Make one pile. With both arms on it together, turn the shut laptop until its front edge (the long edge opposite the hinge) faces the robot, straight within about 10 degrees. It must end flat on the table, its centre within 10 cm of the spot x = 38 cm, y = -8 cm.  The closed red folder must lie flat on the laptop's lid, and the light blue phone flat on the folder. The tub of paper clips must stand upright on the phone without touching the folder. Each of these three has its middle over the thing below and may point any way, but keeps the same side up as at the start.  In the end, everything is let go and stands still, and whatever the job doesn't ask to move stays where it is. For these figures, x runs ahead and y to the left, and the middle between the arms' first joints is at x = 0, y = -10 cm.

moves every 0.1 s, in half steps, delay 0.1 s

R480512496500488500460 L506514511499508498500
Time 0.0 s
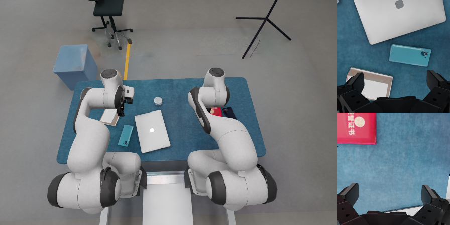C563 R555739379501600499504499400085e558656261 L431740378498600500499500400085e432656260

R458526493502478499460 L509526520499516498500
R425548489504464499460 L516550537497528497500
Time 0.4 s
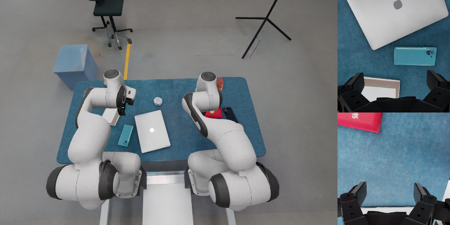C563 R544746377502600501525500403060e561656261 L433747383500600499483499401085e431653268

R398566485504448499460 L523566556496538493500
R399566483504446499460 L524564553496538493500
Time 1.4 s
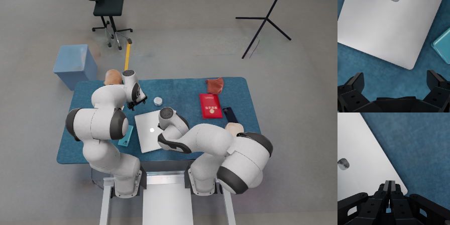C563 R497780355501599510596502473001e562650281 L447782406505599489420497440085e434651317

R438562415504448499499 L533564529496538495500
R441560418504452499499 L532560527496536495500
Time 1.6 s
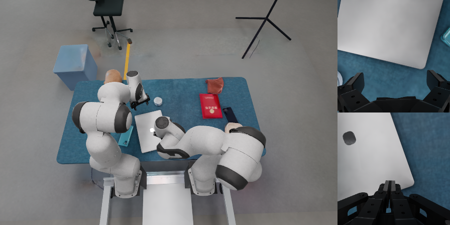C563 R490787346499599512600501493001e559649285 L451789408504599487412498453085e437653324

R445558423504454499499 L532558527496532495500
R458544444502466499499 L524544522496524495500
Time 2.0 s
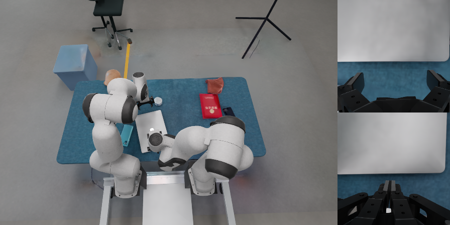C563 R481797331497599513598501521001e548648292 L456799413504599483404499471085e440659336

R494504496
hold
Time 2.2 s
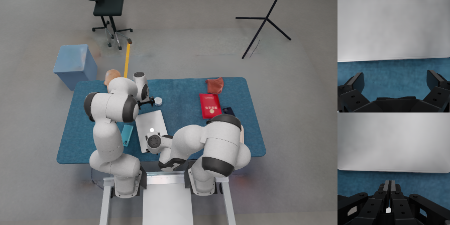C563 R479798330497599513597500526001e545648294 L457801414504598483403500475085e440660338

hold
hold
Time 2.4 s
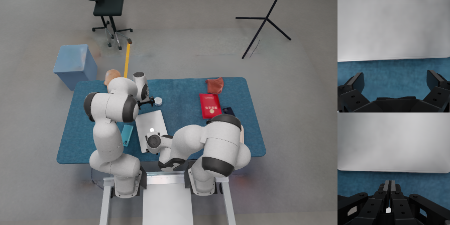C563 R479798330497599513597500526001e545648294 L457801414504598483403500475085e440660338

hold
R502510499 L502512499
R504522499 L503524501
R503532497 L505536503
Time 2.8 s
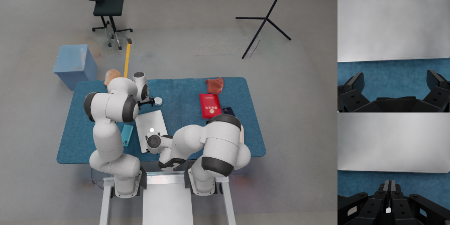C563 R479799330497599514597499526001e545649295 L457802413504598483403500475085e441660338

R501532497 L503536503
R497526499 L503530503
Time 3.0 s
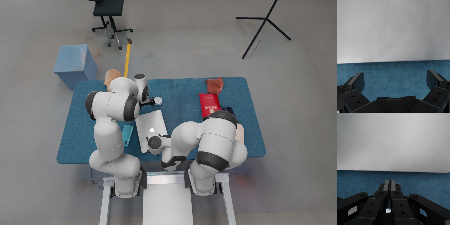C563 R480802329497599513597499526001e542649298 L457805413504598483403500475085e441661340

R496524499 L503524503
R497522499 L503524503
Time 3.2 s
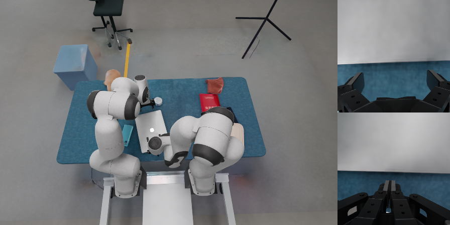C563 R480805329497599513597499526001e539650305 L458808413504598483403500474085e441663342

R498522501 L503526503
R498520507 L503524497
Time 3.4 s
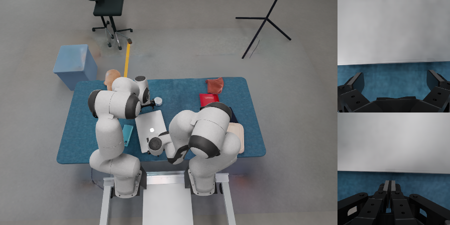C563 R480807329497599513597499526001e538651310 L458810413504598483403500474085e442664343

R494520513 L503522491
R493512517 L506512485
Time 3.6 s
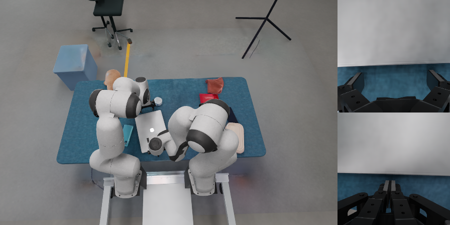C563 R480809330497599513597499526001e537652314 L458813413504598483403500474085e442665345

R493504517 L505506484
R495494516 L505500484
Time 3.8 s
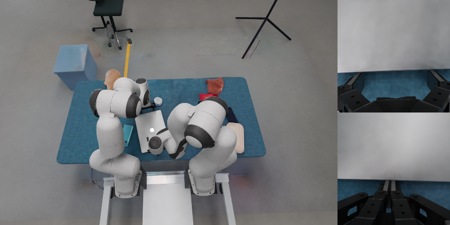C563 R480810331497599513597499526001e536653318 L459814411504598483403500475085e442665345

R493490523 L507498477
R490482528 L508494472
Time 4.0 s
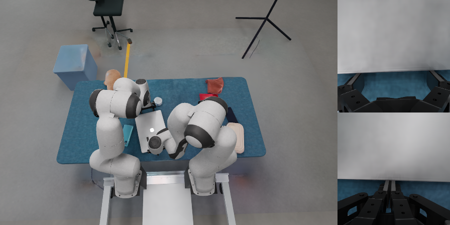C563 R480810331497599513597499526001e536653318 L459814411504599484403500475085e442665345

R489474535 L510490465
R488464540 L511482463
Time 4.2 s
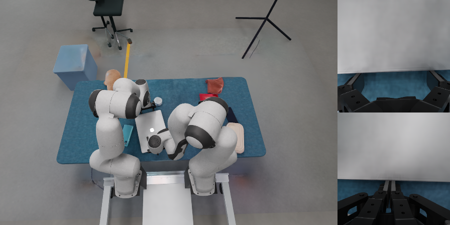C563 R480810331498599511597499526001e536653318 L458814411504599486403501474085e442665344

R485456543506500504499 L512478458494502500500
R484464554506494504499 L494486464492494501500
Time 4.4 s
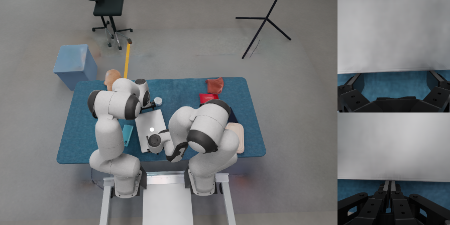C563 R480807332498599511597499526001e538651312 L459811412505599487403501474085e442663342

R484476566506486504499 L477498468490486501500
R486484585506478504499 L456508476487476500500
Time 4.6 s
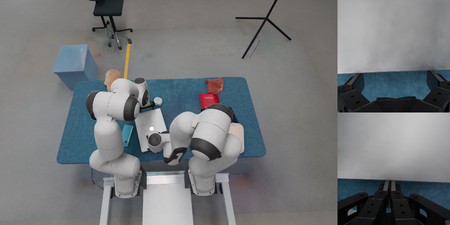C563 R480805333498599511595499530001e539650308 L456809412505599488404501471085e441662340

R486484597504472505499 L453508484489472497500
R483480577506484504499 L480508477489484497500
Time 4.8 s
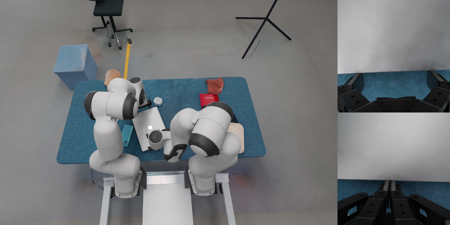C563 R481806338497599510592499539001e539651311 L449809414506599488408501462085e439662341

R486480578506482506499 L486506475491482497500
R496480590506470506499 L482506477489474497500
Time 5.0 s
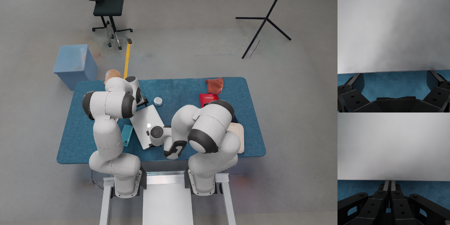C563 R482806342497599510589499545001e539651313 L445809416507599489410501455085e437663342

R492478591505478509499 L482506478491476497500
R490478585505480509499 L499504477491480497500
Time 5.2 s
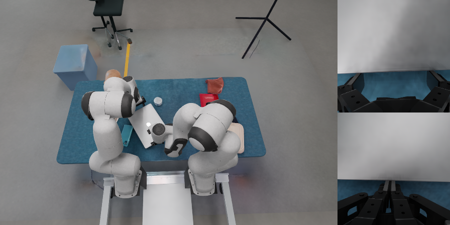C563 R484806346497599510585498553001e540651314 L441809416508599489415501448085e436663342

R502480582506472506499 L508506468491476497500
R498478583505476509499 L503506470491476497500
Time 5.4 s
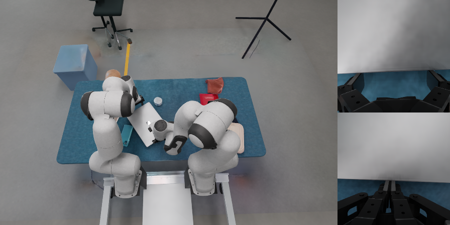C563 R487806352496600508579498561001e541651317 L437809418509599490420501440085e435663343

R495478582506476511499 L514504472492478496500
R504480575505472509499 L524504463491476497500
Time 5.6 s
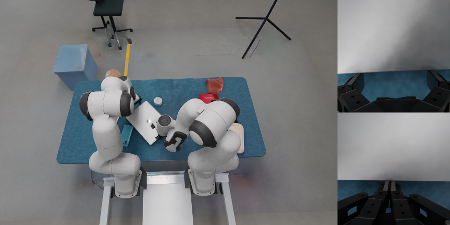C563 R490806357495600507574499568001e543651318 L434809418510599491426502432085e434663343

R499478574508478510499 L522504463492476496500
R500478570506476511499 L532498462494476496500
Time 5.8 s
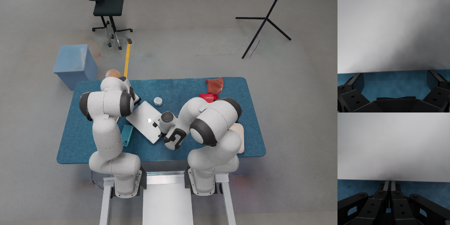C563 R495806362494600506567499575001e544651319 L433810417511599492434501425085e434663343

R503480566508470510499 L535500453492472494500
R501480567506476511499 L537500458492474496500
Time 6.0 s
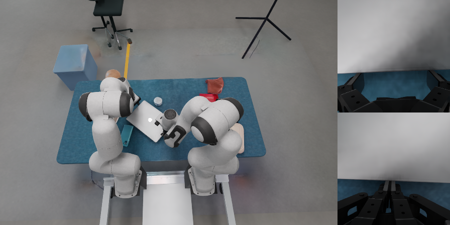C563 R499806366494600505559500581001e546651320 L433809415512599492441501420085e434662342

R501482561506476511499e537506530 L548498461494478496500
R502484558506468511499 L551500450494474496500
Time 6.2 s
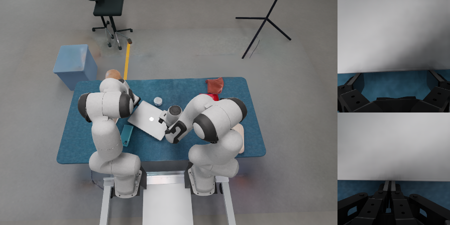C563 R504805370493600504552500585001e549652321 L433809413513599493448501414085e434661340

R498482558508476510499 L548498453494474496500
R498486551504476511499 L559494455496476495500
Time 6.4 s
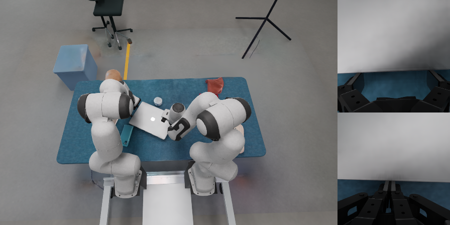C563 R509805374492600503543501590001e553652323 L434810409514599495458501409085e434660338

R502484552507468508499 L562496446494470496500
R494484546506476511499 L558496451496476495500
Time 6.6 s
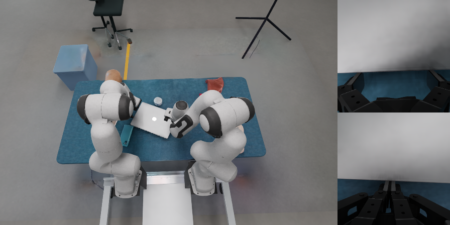C563 R511806376491600502537501593001e556652324 L435809408514599495463501407085e435659337

R494490538504476511499 L567492455499478496500
R495488544505466509499 L568494446496470495500
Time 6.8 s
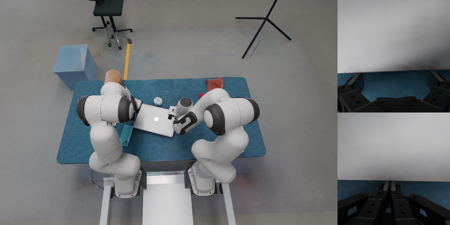C563 R518805381490599501525501597001e561653326 L438809402515599497475501403085e436657334

R504488549504466507499 L575494440496466495500
R498494539501472510499 L575490452499472496500
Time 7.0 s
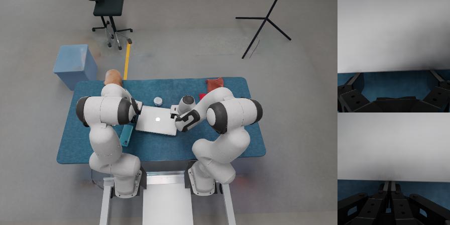C563 R522805385490600501513500599001e565654327 L441810396515599499487500401085e436656331

R482492529503480509499e545518521 L561490469498480494500
R474492523503484508499 L554492478499484496500
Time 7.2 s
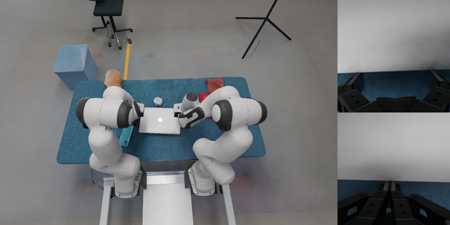C563 R526805388490599500505501600001e569655328 L444809393516599500495500400085e437655329

R466506511503492508499 L547504489499494496500
R460518505503498508499 L542516499
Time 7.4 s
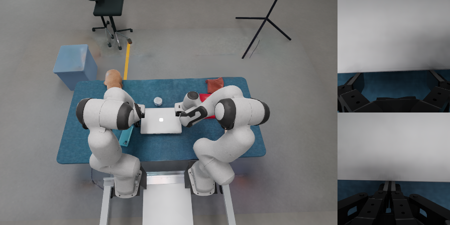C563 R528805390490599499499501600001e573656330 L446809389516599501502501400085e438655327

R465520501503500508499 L527520504
R474514504503500508499 L518516504
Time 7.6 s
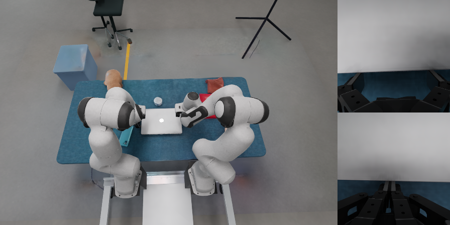C563 R528808390490599499499501600001e573657332 L446812389515599501502501400085e439655329

R485506507503500508499 L513502506
R497504505502500506499 L503500503
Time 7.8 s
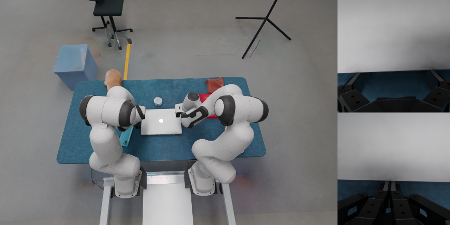C563 R528809390489599499498501600001e573658334 L446813389515599501502500400085e439656331

R504496505 L492496503
R513492506 L484494503
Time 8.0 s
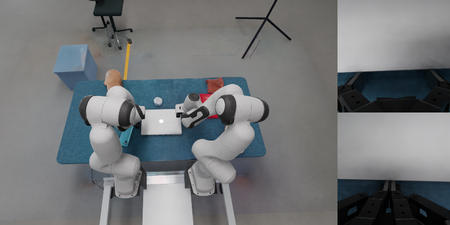C563 R528810390487599499498501600001e575659335 L446813389517599500501500400085e438656331

R513468500 L485468501
R510446499 L491446499
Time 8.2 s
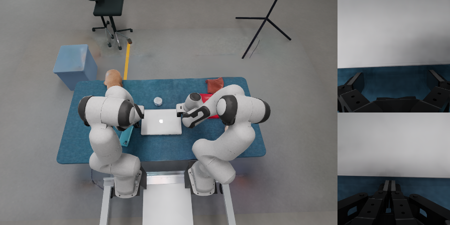C563 R529808391486599500498500600001e576658332 L444812390517599501501500400085e438656330

R504458499 L502456499
R499486498 L501486496
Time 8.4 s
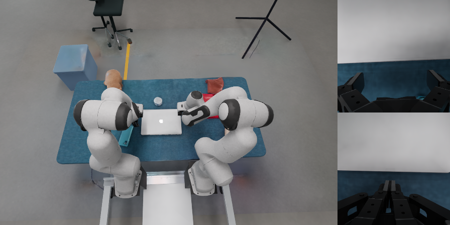C563 R530803391487599500498500600001e576656328 L443806390518598501501501400085e436653325

R494502500 L499512498
L501506504
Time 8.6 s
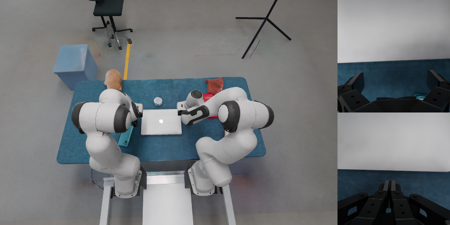C563 R530802391487599499498501600001e575655326 L443806389517598500501500400085e436652323

L502498506
hold
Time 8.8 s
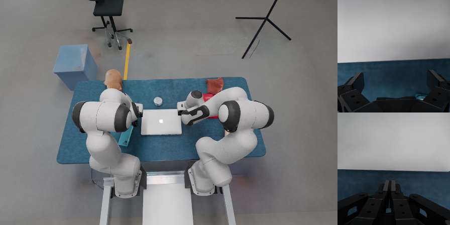C563 R530802391487599499498501600001e575655326 L443806389517599500501500400085e436653323

hold
hold
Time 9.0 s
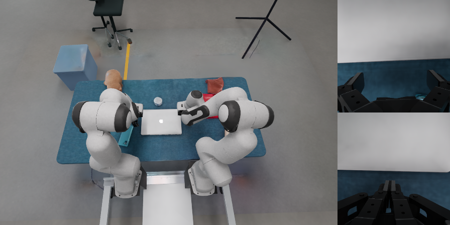C563 R530802391486599499498500600001e575655326 L443806390517599500501500400085e436653323

hold
hold
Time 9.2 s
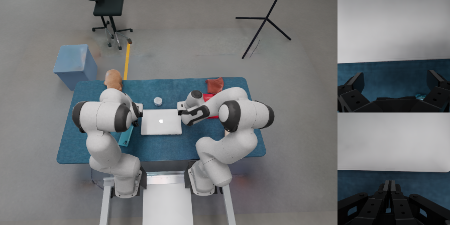C563 R530802391486599500498500600001e576655326 L443806390517599500501500400085e436653323

hold
R518498509500500500540 L528498508497490497500
R533496517500498500540 L553494514494482496500
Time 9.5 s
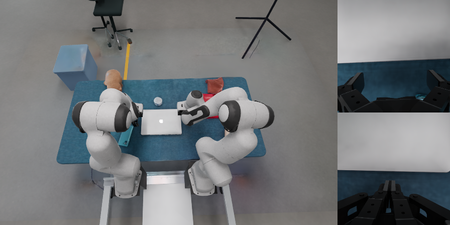C563 R530802391486599500498500600001e576655326 L443806390517599500501500400085e436653323

R561494531500498500540 L595488527489474493500
R571494538500498500540 L612486534485464492500
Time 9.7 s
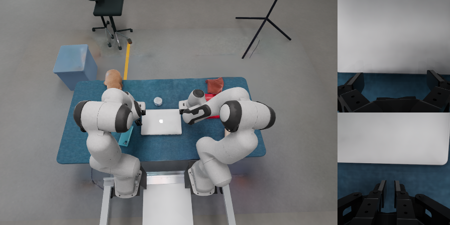C563 R535802394487599500498500600016e578656326 L451805391520598499511497401085e438653324

R580492543500498500540 L624484539482460491500
R579492541498498501540 L623484540484460490500
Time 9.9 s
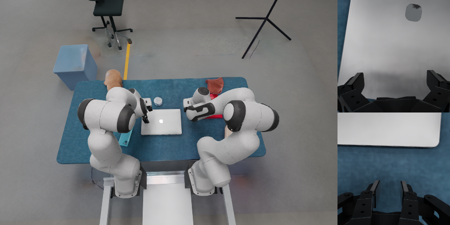C563 R543801398487599500498499600033e581657325 L463803395523597496524490404085e440654325

R579492541498498501540 L624484537484462490500
R579494541500498500540 L624484537484460490500
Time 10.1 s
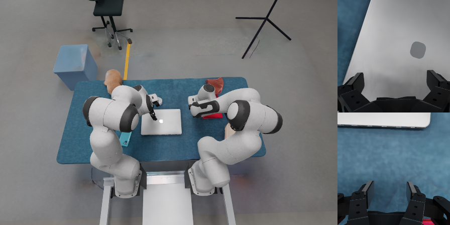C563 R549800401487599500498500600045e584657325 L473802398526596494535485407085e443655327

R576494540500498500532 L624486539482460489500
R576496540499498498524 L624490539484460489500
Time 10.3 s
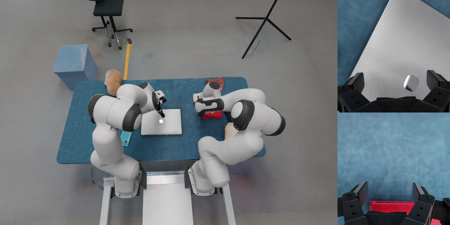C563 R559800407487599500497499600065e589660324 L490799403532594493550477417085e447657331

R580496543497496499516 L624490539484460490500
R578500544500496500508 L626492538484460490500
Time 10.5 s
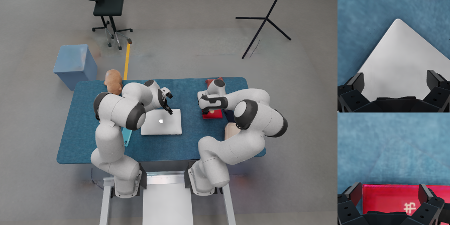C563 R568799411487599500496499600081e593661325 L503798407537593492561469427085e450660334

R576502544 L626492538484460490500
R578502544 L623494541484460490500
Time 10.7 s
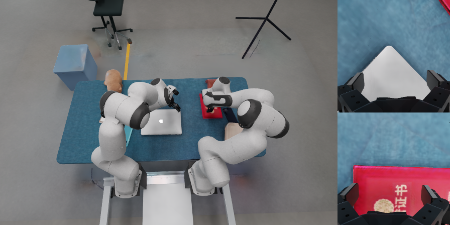C563 R576799416487599500496499600085e597664326 L516797410541591493570463439085e455663337

R578502544 L623496541484460490500
R578502546 L627496540484460490500
